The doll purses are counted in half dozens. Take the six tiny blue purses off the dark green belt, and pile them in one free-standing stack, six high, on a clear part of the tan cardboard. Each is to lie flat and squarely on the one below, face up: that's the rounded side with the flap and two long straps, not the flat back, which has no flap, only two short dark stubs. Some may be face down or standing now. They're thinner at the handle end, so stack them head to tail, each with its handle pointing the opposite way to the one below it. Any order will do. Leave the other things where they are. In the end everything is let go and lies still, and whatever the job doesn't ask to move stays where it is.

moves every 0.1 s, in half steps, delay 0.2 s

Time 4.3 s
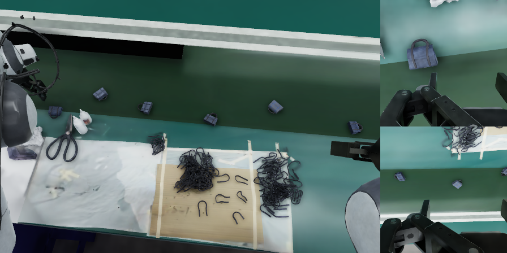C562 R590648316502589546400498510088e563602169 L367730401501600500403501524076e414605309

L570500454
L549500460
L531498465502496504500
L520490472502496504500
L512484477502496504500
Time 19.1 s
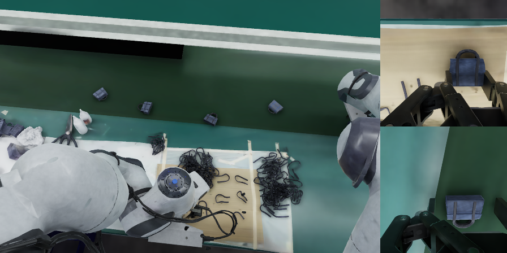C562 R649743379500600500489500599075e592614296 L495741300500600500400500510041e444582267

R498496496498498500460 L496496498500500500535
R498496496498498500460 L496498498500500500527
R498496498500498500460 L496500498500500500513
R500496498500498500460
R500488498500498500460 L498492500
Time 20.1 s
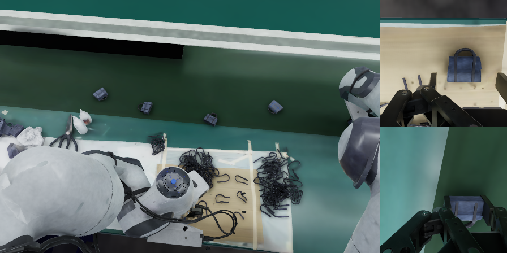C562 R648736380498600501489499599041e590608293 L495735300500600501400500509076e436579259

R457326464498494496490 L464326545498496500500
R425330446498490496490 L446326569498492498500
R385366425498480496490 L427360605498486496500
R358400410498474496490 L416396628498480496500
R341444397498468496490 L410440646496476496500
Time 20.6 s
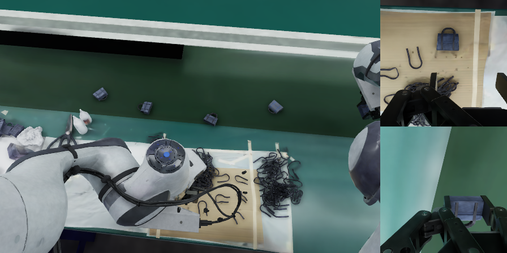C562 R639708376498600500483499598041e585595281 L488708309499600502400499505076e421575245

R332472392500464496490 L407472656494474499500
R332490394502462496490 L406494665494474502500
R333496400505462494490 L406506673494474504500
R333496404508462495490 L409516678492474505500
R336492408508462495490 L409522682492474505500
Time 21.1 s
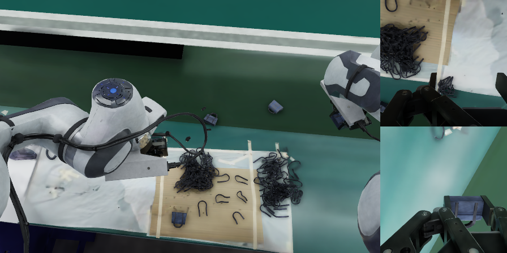C562 R603702356498600496457502590041e576580258 L466698337502600503401503484076e416575245

R336490410508462495490 L405526687492474505500
R338488413508462495490 L404528689492474505500
R338488417510462495490 L404528689492472505500
R339488419510462497490 L406528689492472503500
R339488421510462497490 L410530688492472503500
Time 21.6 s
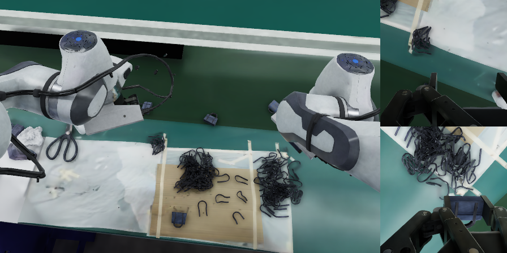C562 R573702339498600495437503578041e572575241 L448697364501600504406502467076e420576260

R339486421510462497490 L410534688492474501500
R337486423510462499490 L412556688492474499500
R333486426510462501490 L413576686492474499500
R329488426510464503490 L424616669492472499500
R323488427508464505490 L435648654492474499500
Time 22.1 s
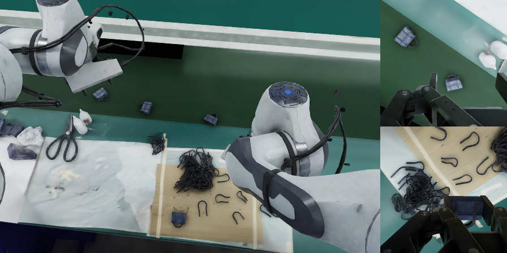C562 R542702322502600496418504557041e570574227 L428698393499600504414501448076e424584282

R323502427508466505490 L458672618492474497500
R321516429506466505490 L474682593494474497500
R336552436505464508490 L491664565496476496500
R345584443503464508490 L502640548498480498500
R379620464501466506490 L509602535500486496500
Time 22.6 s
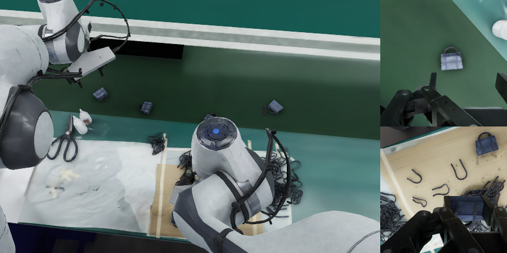C562 R511704305503600500406503534041e567575225 L417721410499600500424499435076e426599303

R404644480497468506490 L511572529502490496500
R434638500496474504490 L510550525502494496500
R455624512496476502490 L508538521
R465588519498484504490 L510536519
R470554525500490504490 L509538517
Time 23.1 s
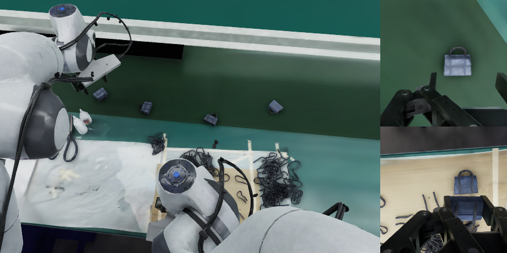C562 R498724296502600500401502514041e558576238 L417730412498600500428499431076e427606309

R472526530500496504490 L507538517
R477510532 L507538517
R479504532 L505538516
R480504528 L503532512
R482504528 L501524508
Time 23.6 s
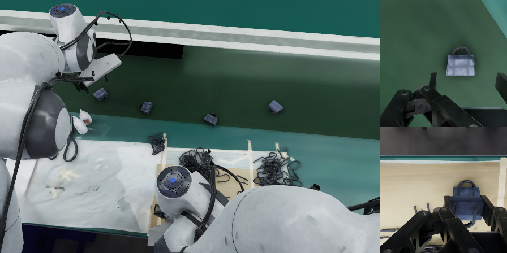C562 R497731296502600499401502510041e553578248 L418731413499600500429500430076e427607310

R484506523 L500510504
R487508517
R491508509 L500490498
R496506502 L500490496
L499492492
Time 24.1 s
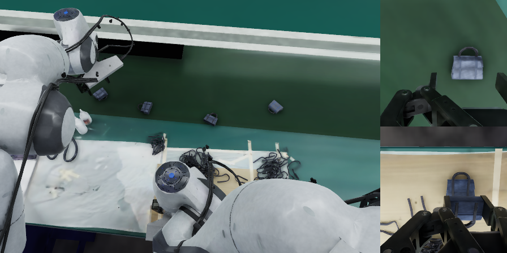C562 R495731299500600499401501510041e552579250 L418735415500600501429500430076e428610312

L499494490
R502494498 L499494490
R502494498 L501494490
R502494498 L501494490
R502494498 L501494490
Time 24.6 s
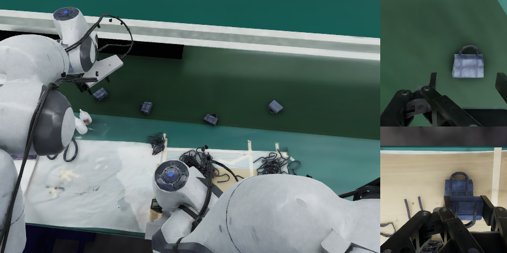C562 R494732299500600499401500510041e551579251 L418735415500600501429500430076e427610312

R502494498 L501494490
R502494498 L501496490
R502494498 L501498492
R502494498 L501500494
R502494498 L502500498
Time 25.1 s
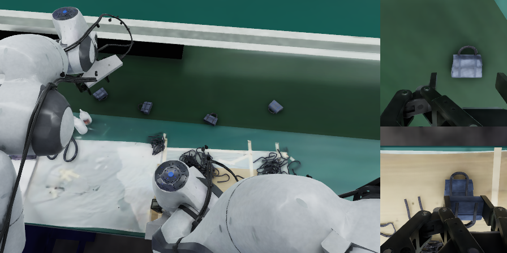C562 R494732299500600499401500510041e551579251 L418734415500600500429500430076e427609312

R502494498
R502496496
R504498496
R503500494
R503500494
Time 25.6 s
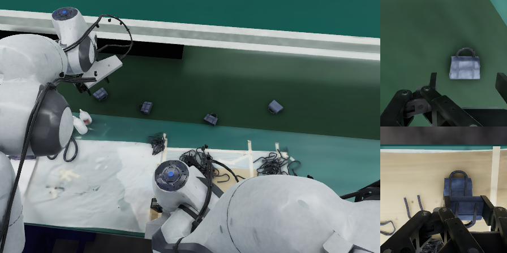C562 R494731300500600500401500510041e551579251 L418734414500600500429500430076e427609312

R502500496
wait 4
R500504498 L496506502
R502508498 L492512503
R502518496 L488526505
R502528496 L482542506
R500532498 L482552506
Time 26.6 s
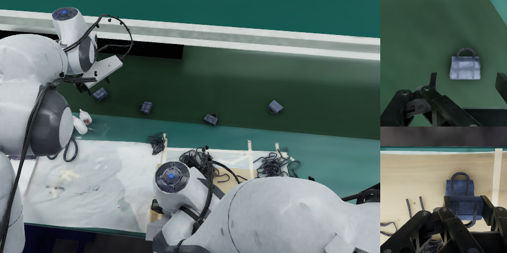C562 R495732299501600499400501509041e551579250 L418734414500600500429500430076e427609312

R498538500 L483558507
R494536502 L485552511
R492536505 L489542517
R492532505 L492530519
R493528507 L494522519
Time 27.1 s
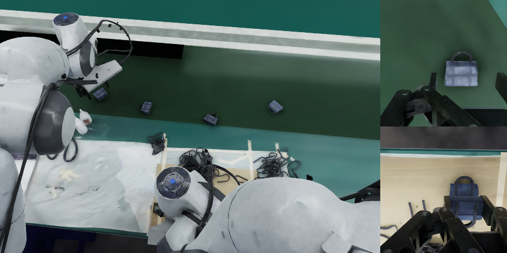C562 R496734298501600501400501509041e551579251 L417740412500600498429498430076e427611313

R493524507 L494520521
R493522509 L494518521
R493522509 L494518519
R493522507 L495516514
R492518505 L499510508
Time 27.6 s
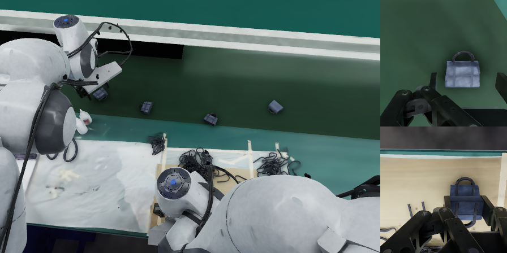C562 R496735298501600500400501509041e550580253 L416742414500600500429500430076e427613314

R492510505 L500504504
R492504505
R496498504 L502494500
R500494502 L502494498
R502494498 L500496496
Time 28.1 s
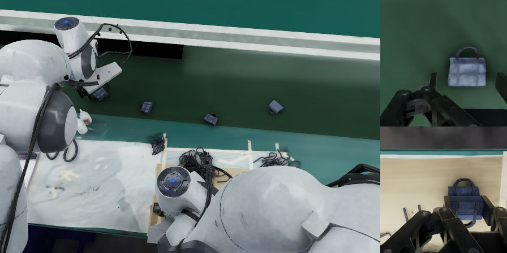C562 R495738299500600499401500510041e548581256 L416743415500600500429500430076e427615315

R504494498 L499496494
R504494498 L499496494
R504494498 L499496494
R504494498 L499496494
R504494498 L499496494
R504494498 L499496494
R504494498 L499496494
R504494498 L499496494
R504494498 L499496494
R506494498 L499496494
R506496498 L499496494
R506498496 L499496494
R504500498 L499498494
L500498496
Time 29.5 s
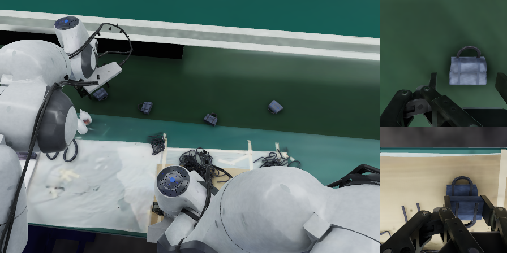C562 R495737299500600500401500510041e549581255 L416743415500600500429500430076e427614315

hold
hold
hold
hold
R498500500500500500535 L500500500500500500460
R498500500500500500535 L500500500500500500460
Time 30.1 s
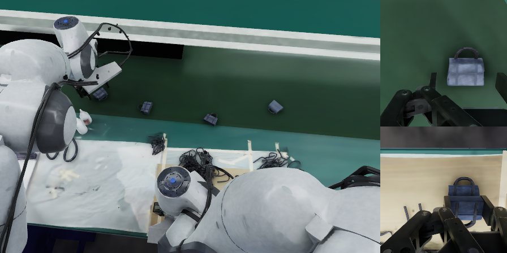C562 R495737298500600500401500510041e549581255 L416743415500600500429500430076e426614315

R498500500500500500535 L500500500500500500460
R498500500500500500528 L500500500500500500460
R498500500500500500516 L500500500500500500460
L500502500500500500460
R498492500 L500492500500500500460
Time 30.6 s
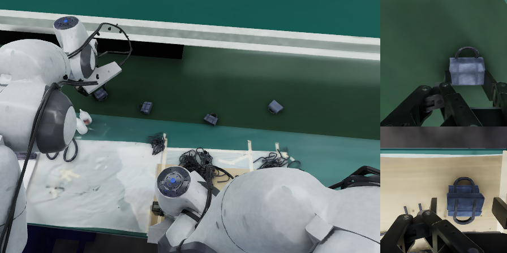C562 R495737298500600500401500510075e549581255 L416743415500600500429500430042e426614315

R498482500 L500484500500500500460
R498446500 L500450500
R498412500 L500418500
R509364513 L505374494
R522330528500494504500 L511342485
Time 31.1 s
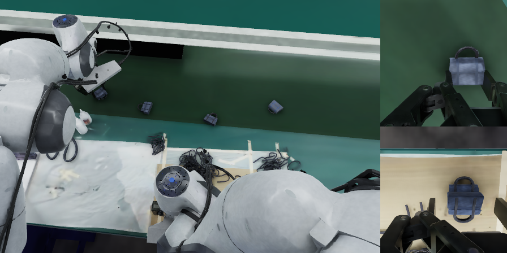C562 R495733298502600499401502511075e552579249 L416739415501600500429500430041e426610312

R556330566502482504500 L526332456500506502490
R582344593502468506500 L540334428498510504490
R609390621499448506500 L561366390499516506490
R620430638497432506500 L577394365501522506490
R623470650494418504500 L589434346501524506490
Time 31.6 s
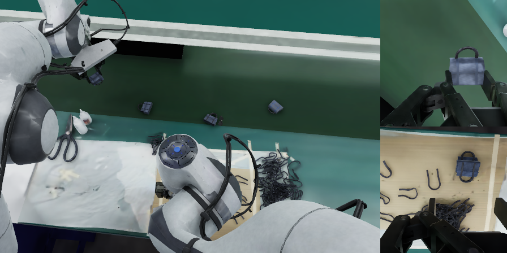C562 R505705309503600502400503499075e563575232 L422710409503600499425502433041e426596300

R622496658494410502500 L596462335502526506490
R622510664494406501500 L598482335504528506490
R623520670494404499500 L599492339506528505490
R623526676494402499500 L597494343508528505490
R626528680496402496500 L597492347508528505490
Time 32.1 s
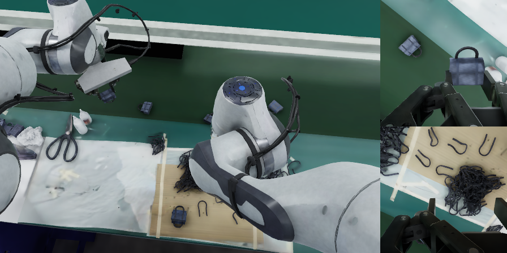C562 R530697334499600502415500448075e568575236 L441702380502600496414500449041e426582277

R628528682496402496500 L598490351510528503490
R628528682496402496500 L598488353510528503490
R630530682496400498500 L598486355510528503490
R628532682496400498500 L596486357512528503490
R626550680496402500500 L599484361512528503490
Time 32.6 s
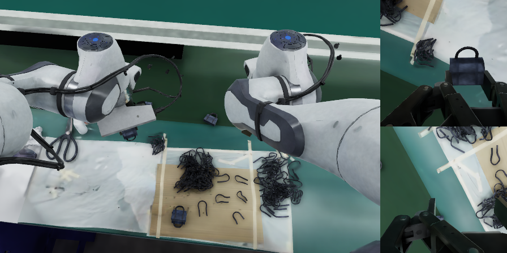C562 R555697363501600502460502408075e567579256 L461703349501600495406499467041e422576258

R621568678494402502500 L599486363512528501490
R606608666494402504500 L601494365512526501490
R593642653494402504500 L605504365512526499490
R560670619495406506500 L604530373510526497490
R538684591495408506500 L600554379510526495490
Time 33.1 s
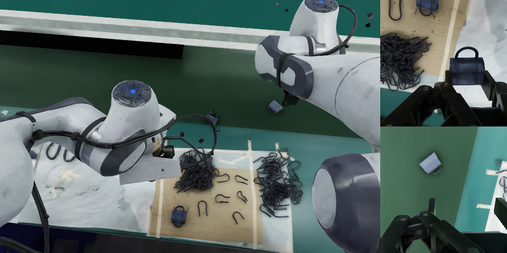C562 R579704389503600501520501402075e569591278 L480703320498600496401498487041e419574245

R516668565499424508500 L581584411508524495490
R508644547501436506500 L565604438506524496490
R505602534502456504500 L548608472502518496490
R506570528502472504500 L540604493500514496490
R506544524502484504500 L535578507500510498490
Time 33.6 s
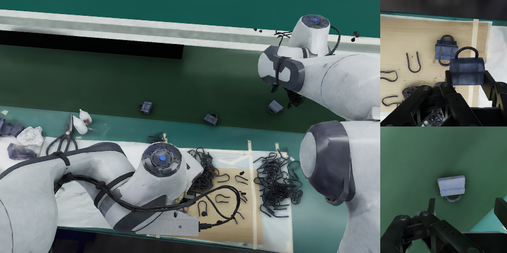C562 R583729398501600498560498420075e573605294 L490717300499600500400499505041e422575245

R508532521502488504500 L533554513500508498490
R509530517502490504500 L531530515502506498490
R509532515502492504500 L534512519504504498490
R509534513502492502500 L534502521506504498490
R507534513502492502500 L532500521506504498490
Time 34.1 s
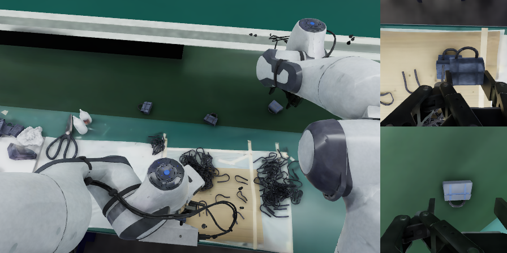C562 R583730399501600499563499423075e574608296 L491727298499600498400499508041e430576253

R507532513502494502500 L532500521504502498490
R505526512 L532502519
R503516510 L527504516
R501504506 L519506510
R498496502 L510508505
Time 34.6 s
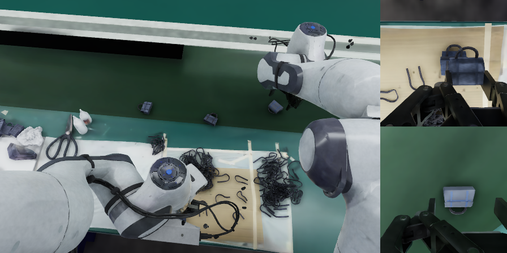C562 R584735400500600500566500425075e575610298 L493726300500600500401500510041e431576254

R498492498 L504506502
R498492496
R499494494 L496498502
R499496492 L494494501
R499496492 L496494500
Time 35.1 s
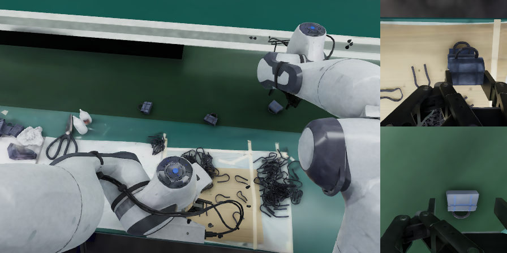C562 R584735402500600500566500425075e575611298 L495728301499600499400500509041e433577256

R499496492 L496494498
R499496492 L498494498
R499496492 L498494498
R499496492 L496494498
R499496492 L496494498
R499496492 L496494500
R499496494 L496494500
R500498496 L496494500
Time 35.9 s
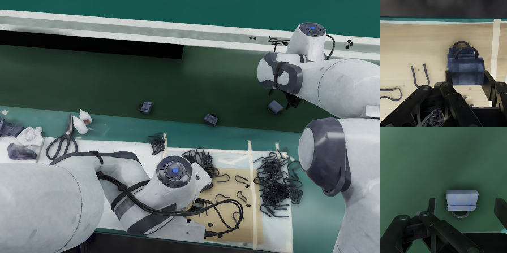C562 R584735401500600500566500425075e575611298 L495728301499600499400500509041e433577256

L496494498
L496496498
L494498497
L494500497
L496500496
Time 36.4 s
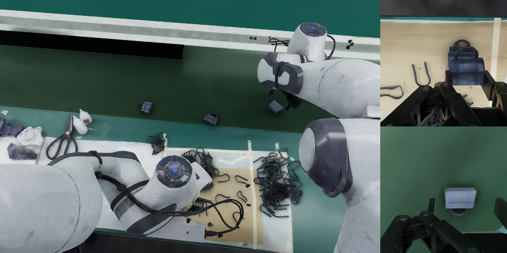C562 R584734400500600500566500425075e575610298 L495727301500600500400500509041e433576255

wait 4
R500508502 L500506500
R500514502 L500510500
R498528500 L500520500
R498542500 L500528500500502500490
R498550504 L500534500
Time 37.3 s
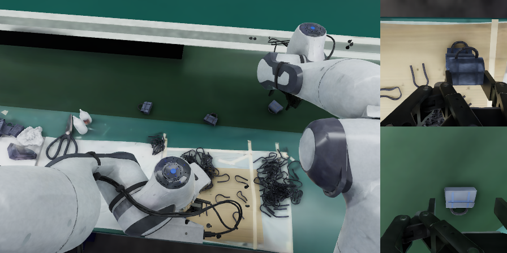C562 R583735400500600500566500425075e575610298 L494727300499600500400500509041e432576255

R499554508 L504540502
R501546512 L506538503
R501538514 L510538505
R501526516 L510534505
R501518516 L512530505
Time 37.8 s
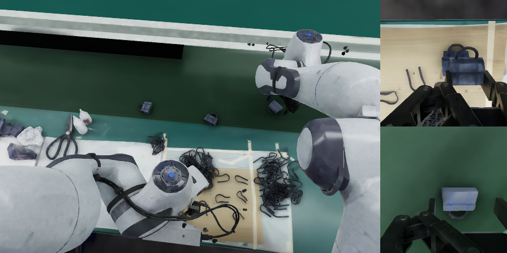C562 R583741398500600498566499425075e575612299 L493729300499600501401499511041e433576256

R502514518 L513526507
R502514518 L513524507
R502514518 L513524507
R502514518 L513524507
R501512516 L510524505
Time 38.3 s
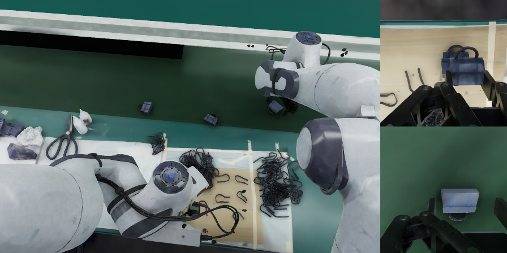C562 R583741398500600499566499425075e575613300 L493730300499600501401499511041e434577257

R501510512 L508520503
R501506510 L506514503
R501502506 L504506504
hold
L500494502
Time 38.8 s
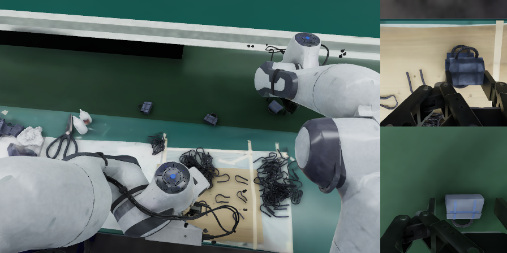C562 R583743400500600500566500425075e575614300 L495733300500600500401500510041e437578260

L498494500
R500498496 L496494498
R500498496 L496494498
R500498496 L496494498
R500498496 L496494498
R500498496 L496494498
R500498496 L496494498
R500498496 L496494498
R500498496 L496494498
R500498496 L496494498
R500498496 L496494498
R498498496 L496496496
R498498496 L494498497
R500498496 L496498496
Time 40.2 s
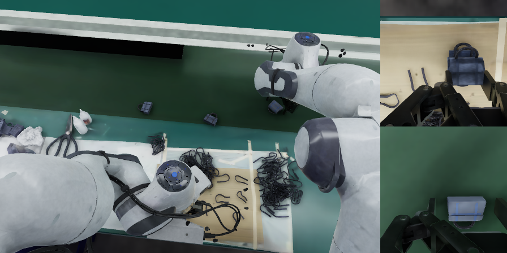C562 R583743401500600500566500425075e575615301 L495733301500600500401500510041e437578260

R500498496
R500498496
R500498496
R500498496
hold
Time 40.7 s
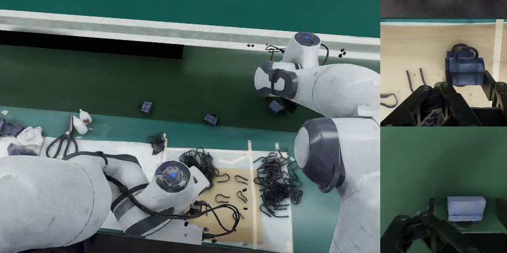C562 R583743401500600500566500425075e575615301 L494733301500600500401500510041e436578260

R498498498500500500460 L502502500500500500535
R498498498500500500460 L502502500500500500535
R498498498500500500460 L502502500500500500535
R500498498500500500460 L502502500500500500527
R500498498500500500460 L502502500500500500513
R502502498500500500460
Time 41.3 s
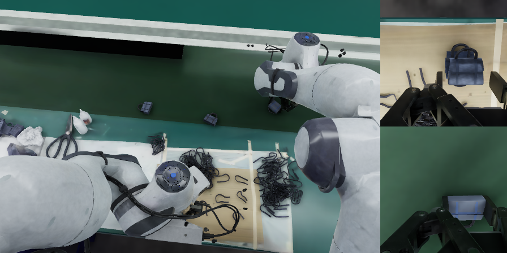C562 R583743401500600500566500425043e575615301 L494733301500600500401500510075e436578260

R502492500500500500460 L502492500
R502482500500500500460 L502484500
R502446500500500500460 L502448500
R502414500 L502416500
R497368492 L498372520
